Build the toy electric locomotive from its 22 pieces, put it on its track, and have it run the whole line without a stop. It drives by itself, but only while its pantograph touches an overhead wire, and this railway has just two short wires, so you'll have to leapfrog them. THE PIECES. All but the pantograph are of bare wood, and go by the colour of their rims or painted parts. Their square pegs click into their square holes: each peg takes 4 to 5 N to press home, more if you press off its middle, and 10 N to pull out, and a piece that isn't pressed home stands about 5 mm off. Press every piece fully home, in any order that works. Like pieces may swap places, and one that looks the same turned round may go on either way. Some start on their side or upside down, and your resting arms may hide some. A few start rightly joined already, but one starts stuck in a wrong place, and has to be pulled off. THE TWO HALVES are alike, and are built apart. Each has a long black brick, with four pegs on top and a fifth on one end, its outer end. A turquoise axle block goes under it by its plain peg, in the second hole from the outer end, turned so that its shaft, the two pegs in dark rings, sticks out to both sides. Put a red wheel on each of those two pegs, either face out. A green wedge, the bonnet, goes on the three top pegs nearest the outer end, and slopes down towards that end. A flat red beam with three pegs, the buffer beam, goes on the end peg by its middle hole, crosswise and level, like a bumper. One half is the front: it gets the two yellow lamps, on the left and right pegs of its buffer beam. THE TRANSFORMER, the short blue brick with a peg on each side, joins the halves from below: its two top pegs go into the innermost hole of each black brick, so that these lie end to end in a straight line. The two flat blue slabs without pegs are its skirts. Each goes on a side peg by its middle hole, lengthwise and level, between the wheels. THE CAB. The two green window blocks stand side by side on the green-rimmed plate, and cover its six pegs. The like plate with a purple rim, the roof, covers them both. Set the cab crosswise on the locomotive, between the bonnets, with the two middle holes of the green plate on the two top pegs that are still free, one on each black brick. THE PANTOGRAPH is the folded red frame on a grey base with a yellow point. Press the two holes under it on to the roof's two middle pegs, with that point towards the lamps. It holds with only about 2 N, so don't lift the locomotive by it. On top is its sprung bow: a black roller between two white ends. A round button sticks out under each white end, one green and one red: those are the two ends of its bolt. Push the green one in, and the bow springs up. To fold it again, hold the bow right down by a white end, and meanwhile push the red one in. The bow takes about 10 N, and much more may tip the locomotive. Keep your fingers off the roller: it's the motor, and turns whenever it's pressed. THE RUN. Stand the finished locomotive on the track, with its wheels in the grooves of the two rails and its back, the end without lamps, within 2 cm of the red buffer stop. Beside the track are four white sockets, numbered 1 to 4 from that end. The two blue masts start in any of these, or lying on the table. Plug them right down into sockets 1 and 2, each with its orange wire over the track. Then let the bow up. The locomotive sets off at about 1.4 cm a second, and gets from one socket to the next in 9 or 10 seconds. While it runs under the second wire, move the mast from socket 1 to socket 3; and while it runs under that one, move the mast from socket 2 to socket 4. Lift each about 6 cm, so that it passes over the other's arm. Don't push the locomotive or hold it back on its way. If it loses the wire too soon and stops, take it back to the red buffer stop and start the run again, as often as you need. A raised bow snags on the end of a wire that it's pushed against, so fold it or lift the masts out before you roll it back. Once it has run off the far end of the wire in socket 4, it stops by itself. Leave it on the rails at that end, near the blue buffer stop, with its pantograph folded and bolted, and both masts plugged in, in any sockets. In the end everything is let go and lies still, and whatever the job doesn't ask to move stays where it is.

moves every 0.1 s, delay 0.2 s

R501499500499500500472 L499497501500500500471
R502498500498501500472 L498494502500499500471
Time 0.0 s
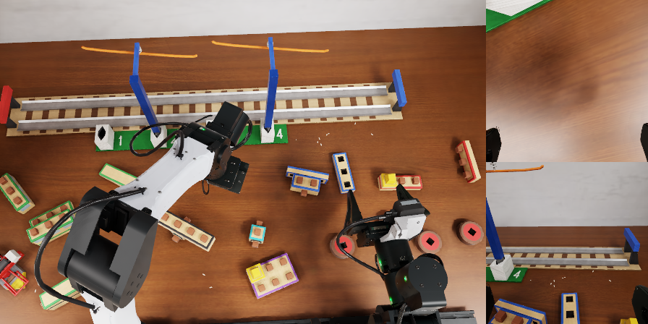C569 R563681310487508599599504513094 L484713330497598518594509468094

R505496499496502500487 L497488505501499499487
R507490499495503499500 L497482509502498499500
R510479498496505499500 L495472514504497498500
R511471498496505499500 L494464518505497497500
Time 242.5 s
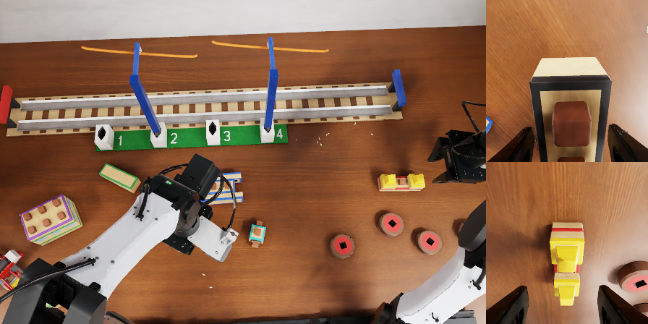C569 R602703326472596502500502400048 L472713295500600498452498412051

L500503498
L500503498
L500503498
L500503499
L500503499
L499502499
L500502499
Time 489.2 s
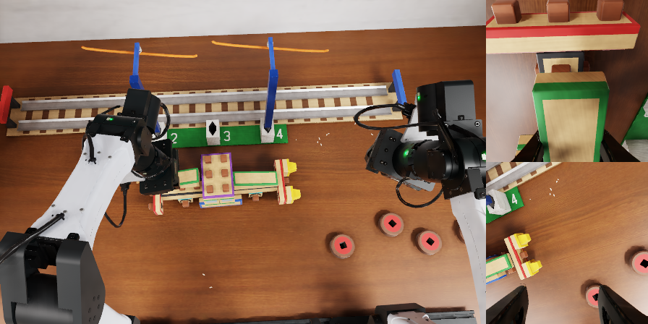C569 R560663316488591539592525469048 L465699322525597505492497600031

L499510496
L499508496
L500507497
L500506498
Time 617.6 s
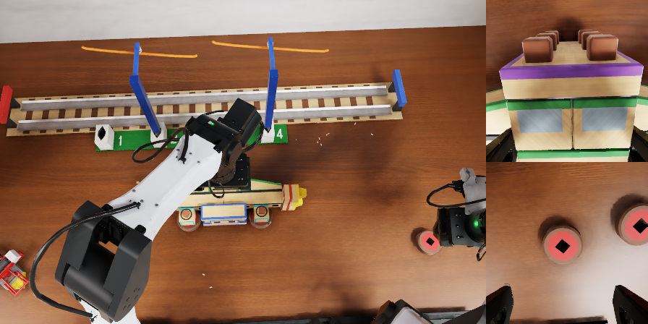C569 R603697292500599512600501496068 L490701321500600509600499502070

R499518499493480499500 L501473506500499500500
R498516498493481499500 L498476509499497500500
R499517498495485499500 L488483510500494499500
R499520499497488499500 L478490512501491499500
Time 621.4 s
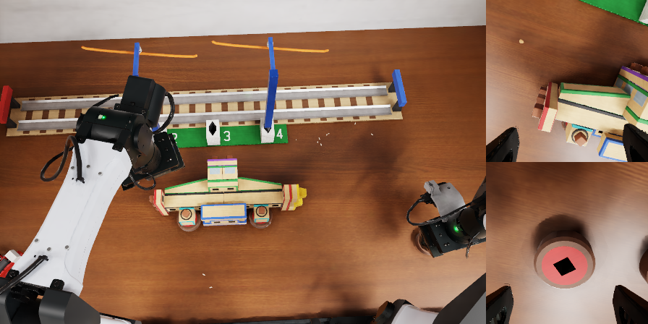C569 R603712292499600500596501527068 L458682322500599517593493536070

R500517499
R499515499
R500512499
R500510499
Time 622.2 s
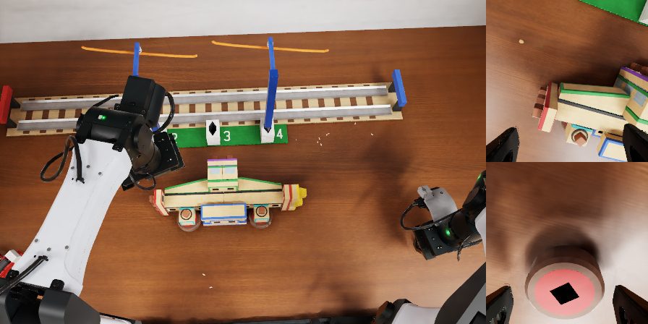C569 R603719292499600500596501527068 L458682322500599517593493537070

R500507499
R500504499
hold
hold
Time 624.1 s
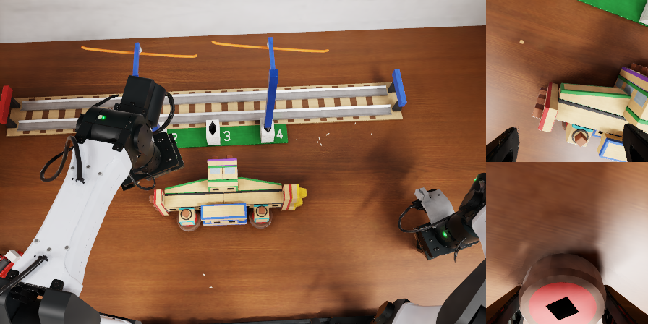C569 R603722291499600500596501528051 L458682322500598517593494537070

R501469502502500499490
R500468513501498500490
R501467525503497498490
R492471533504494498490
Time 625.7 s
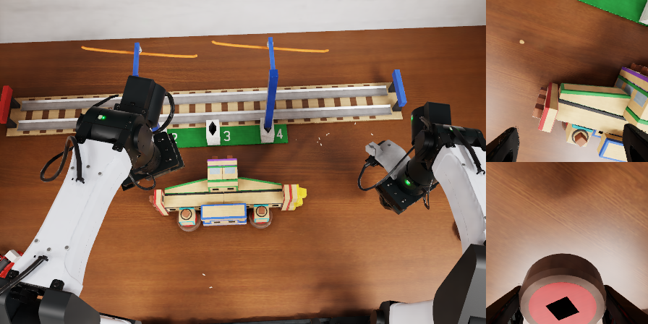C569 R579702312499600497583502556051 L458682322500598517593494537070

R474483516503498500490
R474484514503498500490
R469484511502497500490
R459481513502495500490
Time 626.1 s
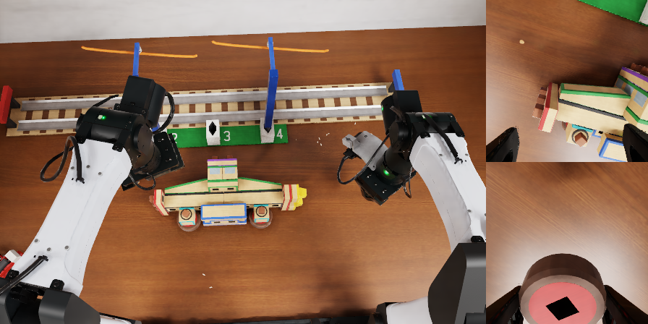C569 R569698316499600497578502563051 L458682322500598517593494537070

R471484511503498500490
R471484509503499500490
R468484506502498500490
R459482506503495501490
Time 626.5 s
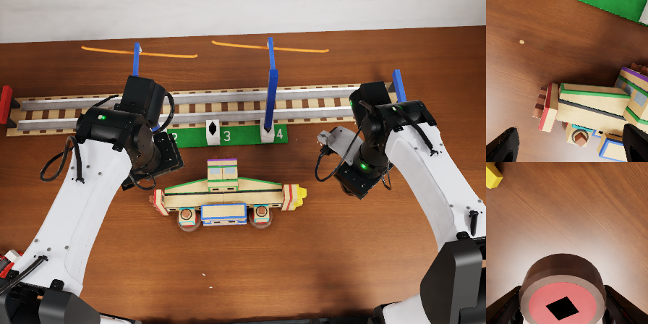C569 R558695318500600496572502569051 L458682322500598517593494537070

R470485506503498501490
R470485503502498501490
R466484500502498501490
R458483498502495501490
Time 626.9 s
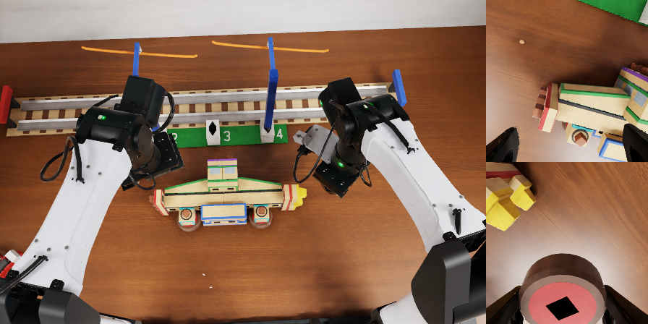C569 R547693318501600497567502574051 L458682322500598517593494537070

R470485500503498501490
R470485498503499501490
R467484495502498501490
R459483492502496501490
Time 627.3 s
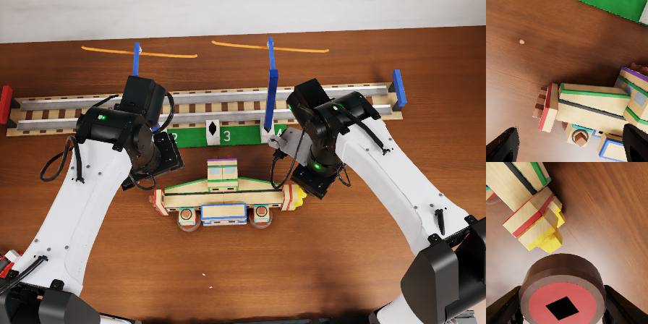C569 R536690316501600497561502579051 L458682322500598517593494537070

R458483489502495501490
R460484488502496501490
R467485490502498501490
R473488491502499502490
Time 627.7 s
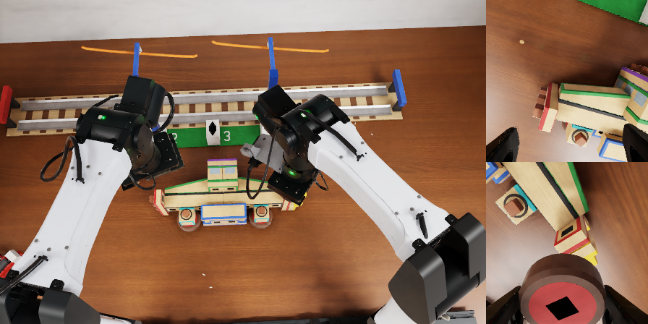C569 R524687312502600496553502585051 L458682322500598517593494537070

R477491492502500502490
R479492492502500502490
R485492496
R489496498
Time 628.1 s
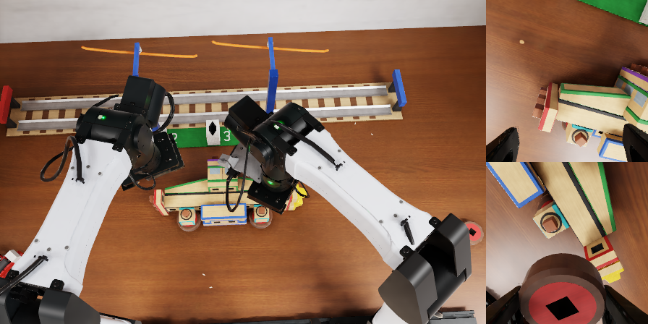C569 R516685308503600497548501587051 L458682322500598517593494537070

R492499500502502501490
R492501499
R493502499
R495505499
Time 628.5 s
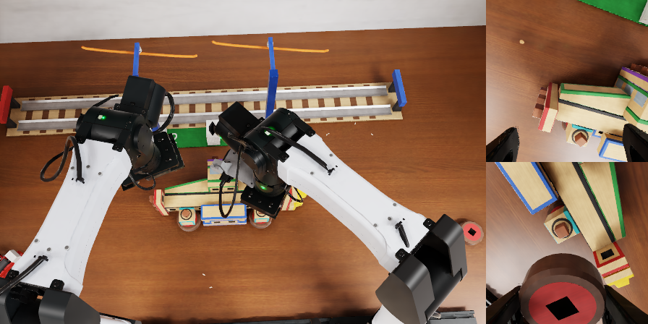C569 R513686307502600497548501588051 L458682322500598517593494537070

R498507499
R499509498
R499508498
R499504498
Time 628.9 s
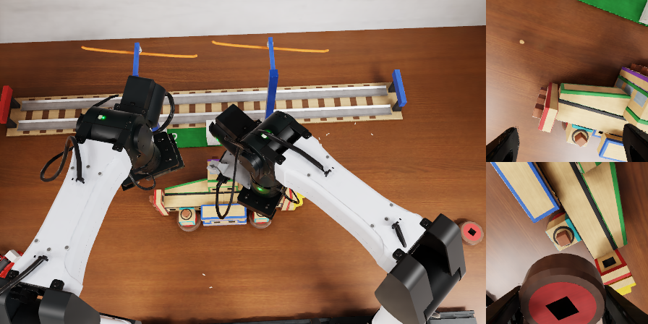C569 R512687307502600498547501588051 L458682322500598517593494537070

R499502498
R499501498
R499501498
R499501498
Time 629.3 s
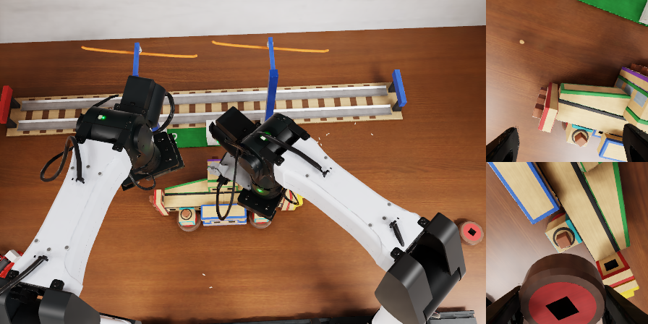C569 R512689307502600498548501588051 L458682322500598517593494537070

hold
R499500499
R498500499
hold
R498499499
hold
R498500499
hold
R498502499
R498504499500503500490
R498509499500505500490
R498512499500506500490
R498517498499508499490
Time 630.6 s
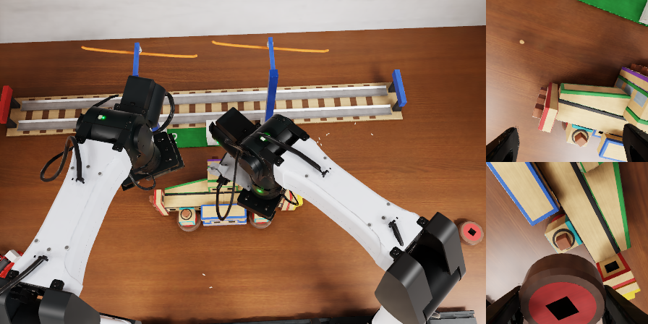C569 R512689307502600498548501588051 L458682322500598517593494537070

R499518498499509499490
R499514498499507499490
R499512497500507499490
R498510498500507500490
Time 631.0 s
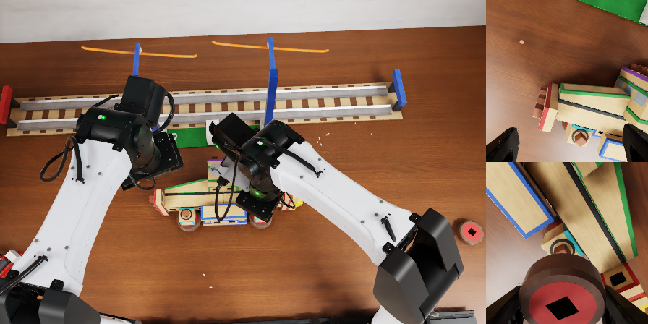C569 R511695307502600498553501585051 L458682322500598517593494537070

R499510497500507500490
R500510498500506500490
R500507498500505500490
R500506498500505499490
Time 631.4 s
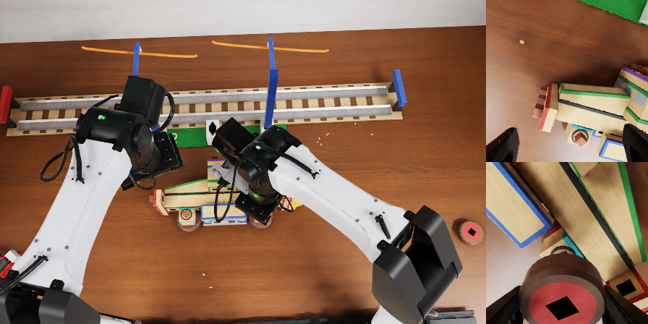C569 R511698307502600498556501583051 L458682322500598517593494537070

R499507498500505500490
R499508498500505500490
R500506498500504499490
R499503498500503499490
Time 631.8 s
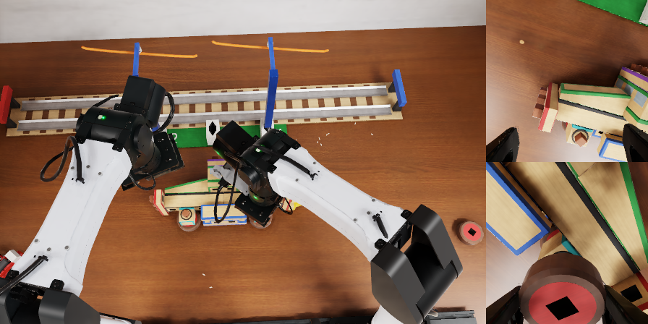C569 R511700307501600498559501581051 L458682322500598517593494537070

R499501499
hold
hold
hold
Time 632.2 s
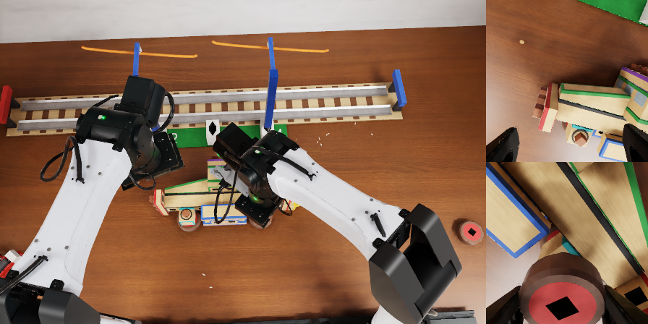C569 R511701307502600498560501580051 L458682322500598517593493537070

R499502500
R499502500
R499503500
R499503500500502500490
R499502500
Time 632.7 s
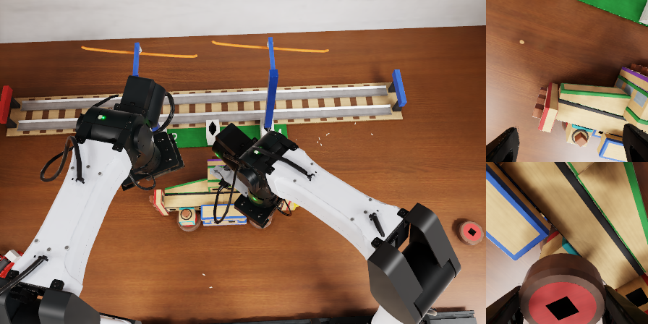C569 R511702307502600498561500579051 L458682322500598517593493537070

hold
hold
hold
hold
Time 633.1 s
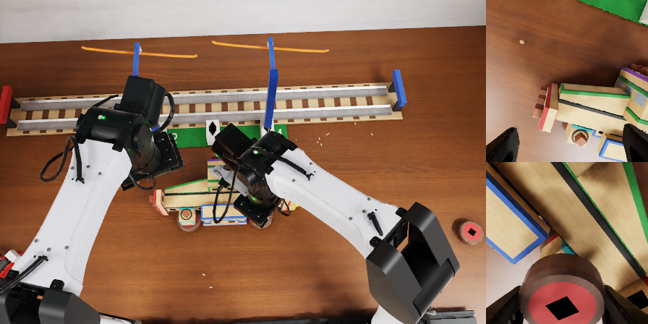C569 R511702307502600498562500579051 L458682322500598517593493537070

R500502499
R500504499499500499490
R501505499
R501505499498500498490
R501504499
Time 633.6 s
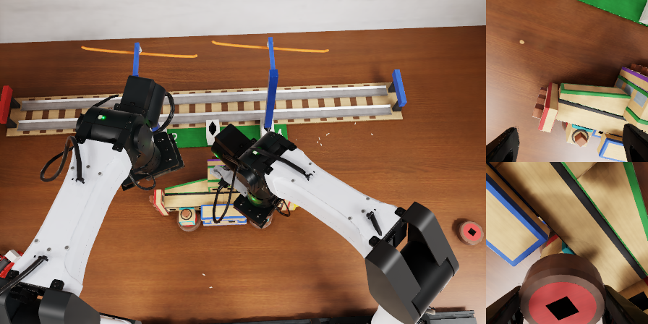C569 R511703307502600498562500579051 L458682322500598517593493537070

R501504499
R500504499
hold
hold
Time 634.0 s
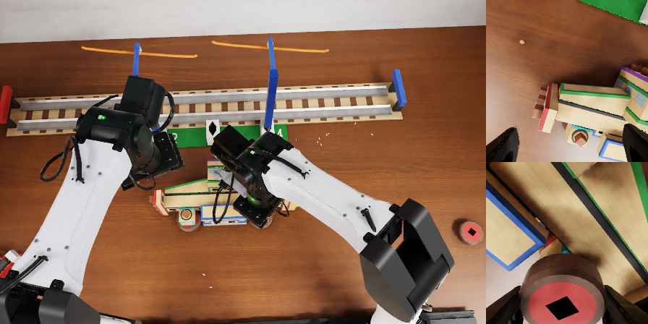C569 R511704307504600497562500578051 L458682322500598517593493537070

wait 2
R502505498499500499490
R503509496498500498490
R504512494498500498490
R505515493497500497490
R507517492497501497490
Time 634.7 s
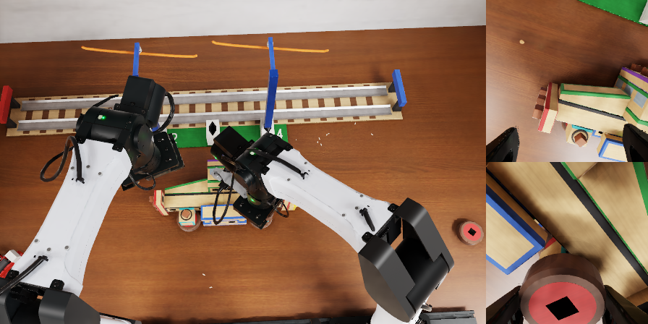C569 R511705307504600497562500578051 L458682322500598517593493537070

R508521491496501496490
R508520491495501496490
R508519491495500496490
R508519491495500496490
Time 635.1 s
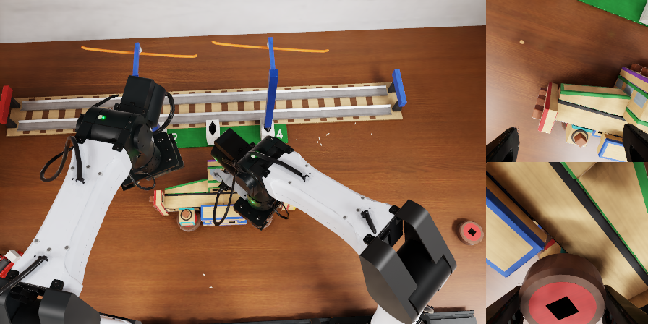C569 R511706307503600498562499578051 L458682322500598517593493537070

R508519491495500495490
R506513494496500497490
R503507496497500498490
R501502498499500499490
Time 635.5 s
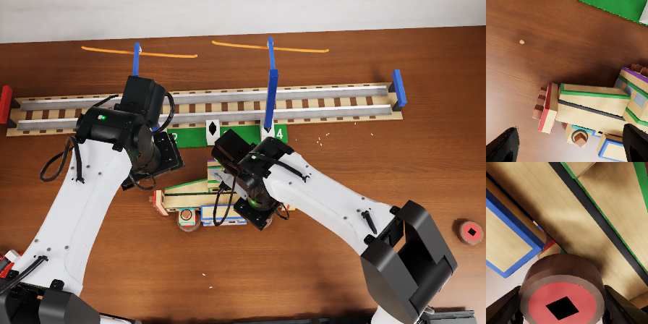C569 R511706307503600499563499578051 L458682322500598517593493537070

R500497500500500501490
R500498500
R500498499
R500498499
R500498500
R500498500
R500498500
R500498500
R500498500
R500498500
R500498500
R500498500
R500498500
R500498500
R502505497498500499490
R504512494497501497490
R506517492495501496490
R509522489494501494490
R511525487494501493490
R512529485495501491490
R511526487495501494490
R510522488494500496490
R511525487490500495490
R512527486487500494490
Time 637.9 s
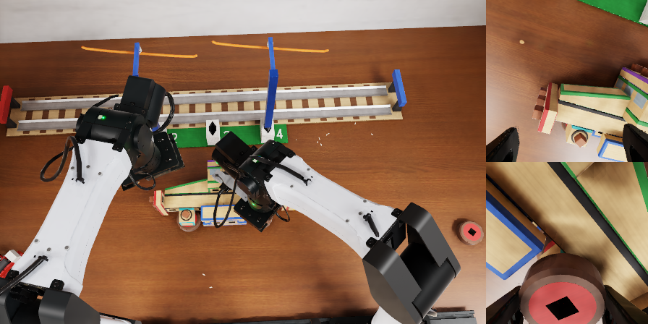C569 R511706306502600501563498578051 L458682322500598517593493537070

R509524486487500493490
R506521489488500493490
R508524487489500491490
R509527486490500489490
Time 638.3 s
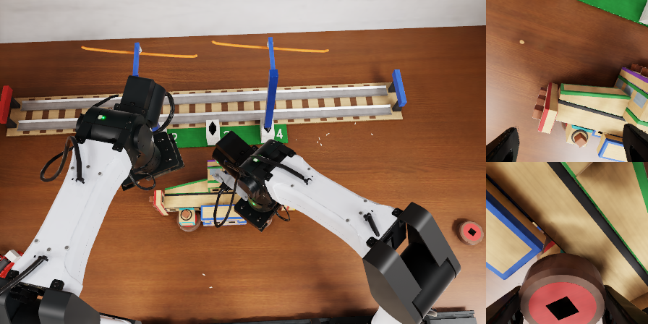C569 R511706307503600500563499578051 L458682322500598517593493537070

R508525487493500491490
R508522489497500492490
R509524488495500493490
R511525487492500494490
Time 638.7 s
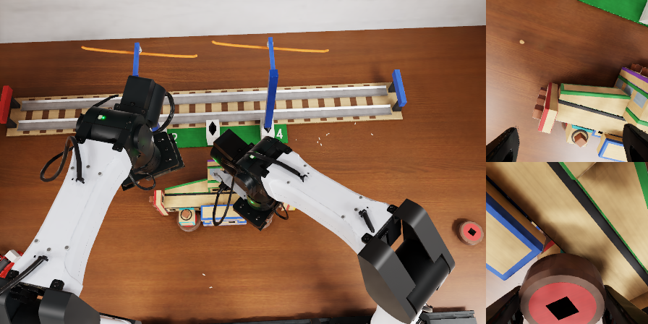C569 R511706307504600498563499578051 L458682322500598517593493537070

R508518491494500496490
R504510494496500498490
R501504496498500500490
R499497499500500501490
R499497499
R499497499
R499498499
R499497499
R499498499
R499497499
R499497499
R499497499
R499498500
R499497500
R499498499
R499497500
R499498500
R499497500500500502519 L497500500500499500500
R499498499500500501519 L495499499501498499500
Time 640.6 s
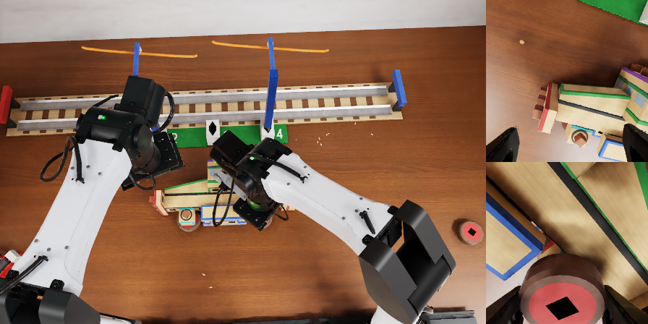C569 R511706307504600499563498578051 L458682322500598517593493537070

R499494499500500502516 L491498498501497499500
R499491500501500503500 L488498496502496499500
R499485500503500504500 L484497495502495499500
R499478500505500505500 L482497493502494499500
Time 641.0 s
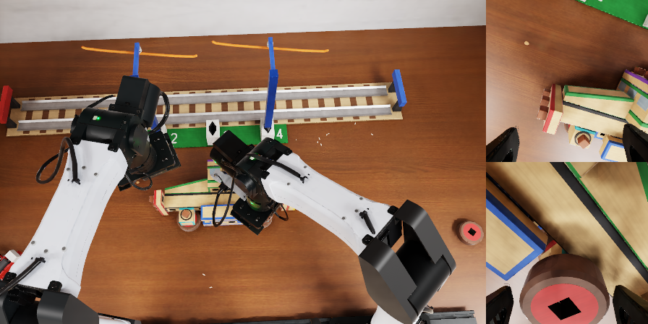C569 R511706306504600499563499578068 L456682322500598518592493539070

R499472500504500504500 L477496491503492499500
R500470501502500503500 L474496490504490499500
R500473505500501500500 L474496489504490499500
R498473512500502501500 L477497490504491499500
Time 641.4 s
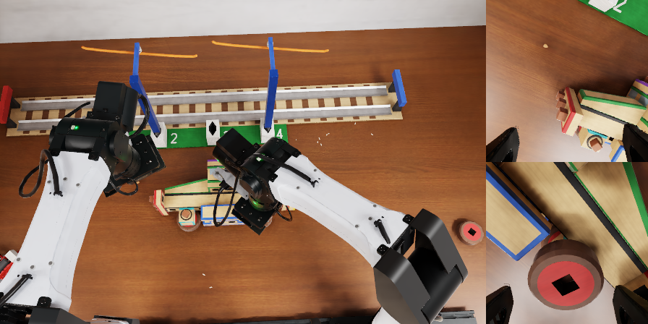C569 R512701305502600500563499578068 L448680319498598521588491547070

R505479519501506502500 L484499491502494499500
R514489524501510502500 L489500493501496499500
R526495527502513502500 L495501496
R530495528502515502500 L499502498
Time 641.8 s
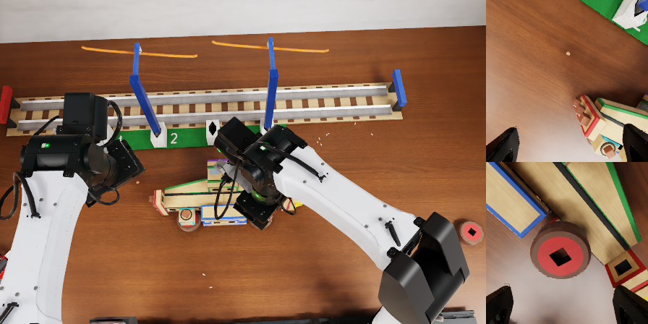C569 R513694307502600499566499575068 L440679316496597525583489555070

R528495523502513502500 L501502499
R530494520503513502500 L502502499
R533494519504513503500 L502502499
R538493520504515503500 L502501499
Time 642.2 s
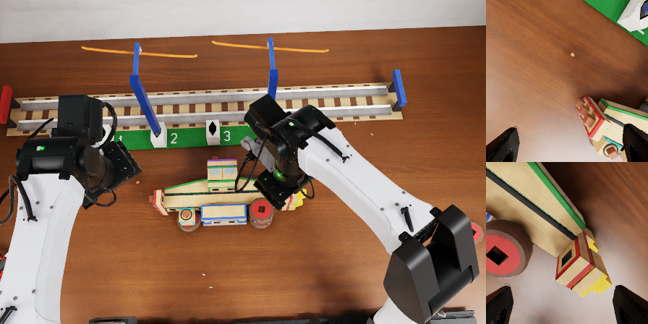C569 R524694315502600499577499564068 L439679316496597525582489557070

R540493518504516503500 L502501499
R540494515504516503500 L502501499
R540494513504515503500 L502501499
R541494511504515502500 L502501499
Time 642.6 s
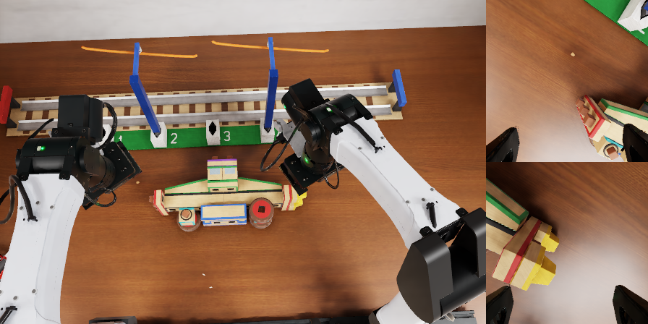C569 R536694321500600502587499550068 L439679316496597525582489557070

R541495510505516502500 L502501499
R540495508505515502500 L502501499
R541495506504515502500
R542495504504516501500
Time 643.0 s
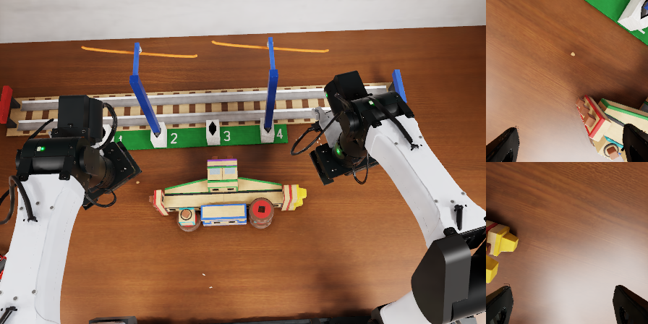C569 R550693324499600505594499534068 L439679316496597525582489557070

R541496503504515501500
R541498500505516501500
R542499498505516501500
R541500496504516501500
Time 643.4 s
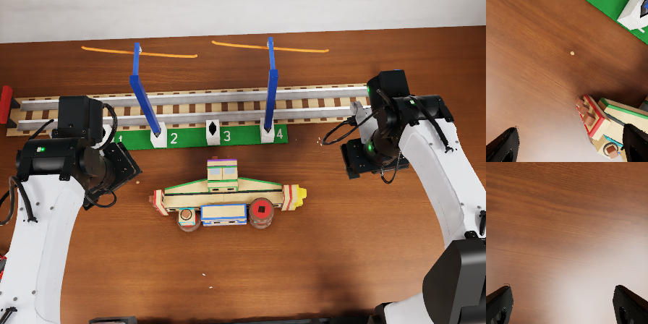C569 R565693325499600508599499516068 L439679315496597525582489557070

R541501495504516501500
R540503493505516500500
R539503491505515500500
R538504488504516500500
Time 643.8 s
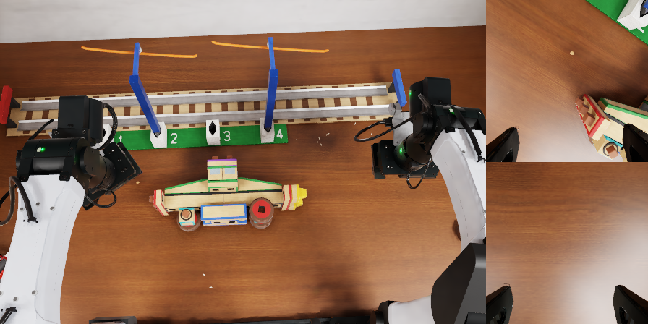C569 R579694323501599511600500498068 L440679315496597525582489557070

R539505487504516500500
R537506486504516500500
R536506483504516499500
R536505481504516499500
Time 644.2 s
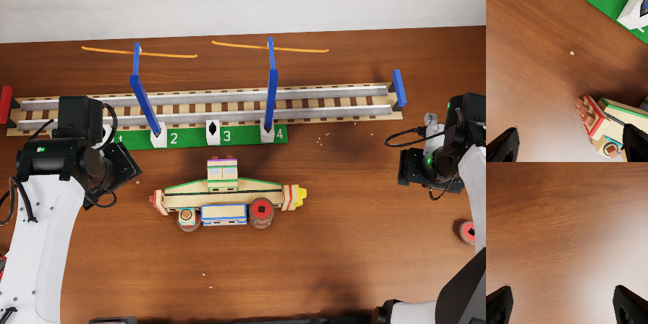C569 R592697319503599515598500479068 L440679315496597525582489556070

R534505481504516499500
R534505479504516499500
R532506476504516499500
R531506476504516499500
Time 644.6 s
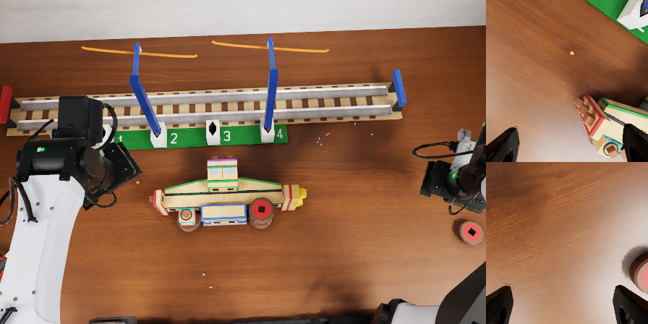C569 R604700312507598517593500462068 L440679315496597525582489556070

R529506475504516498500
R528506474504516498500
R522504477503513499500
R519504480503512499500
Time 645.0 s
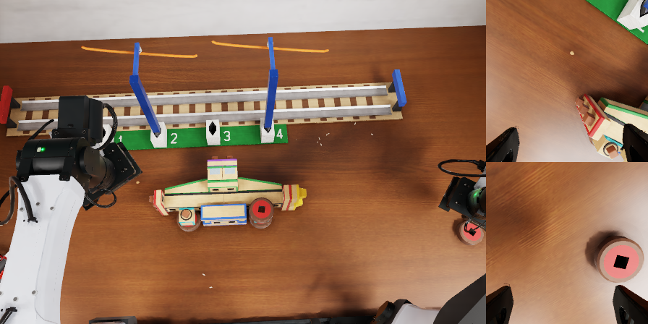C569 R614703303512598518584500446068 L440679315496597525582489556070

R516503483503511498500
R514503484503509498500
R511505489502507499500
R509507493502505499500
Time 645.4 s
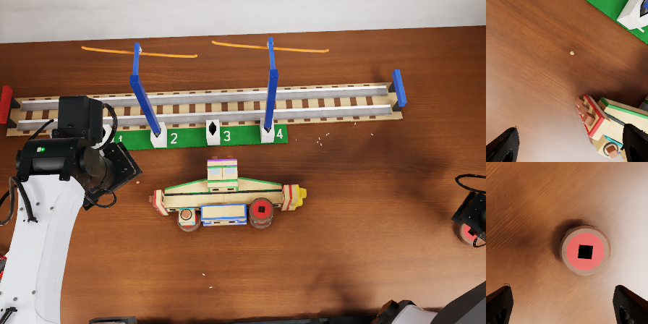C569 R620706296515597518577500436068 L440679315496597525582489556070

R507508496502504499500
R505509496501504500500
R504506497
R503507498
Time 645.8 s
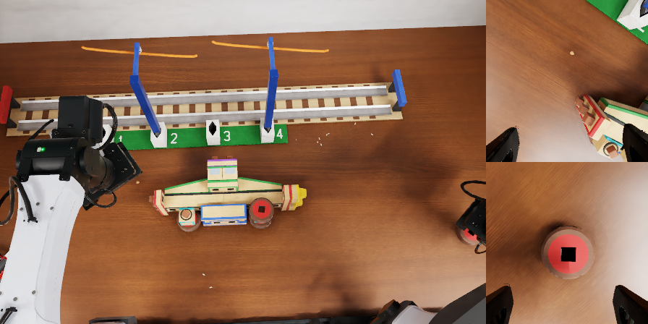C569 R623708294518596519573500432068 L440679315496597525582489556070

R503509500
R502512500
R502512499
R501509498
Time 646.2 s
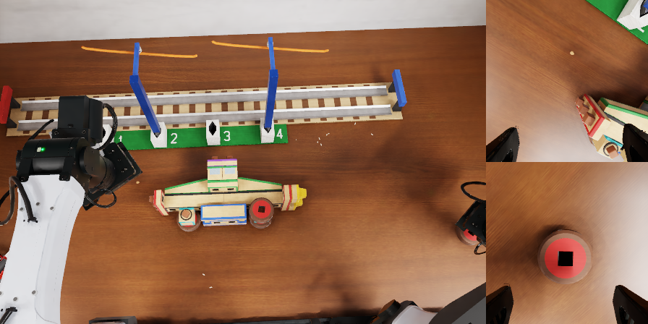C569 R624709294519596520573500432068 L440679315496597525582489556070

R501506498
R501505499
R501505499
R501505498
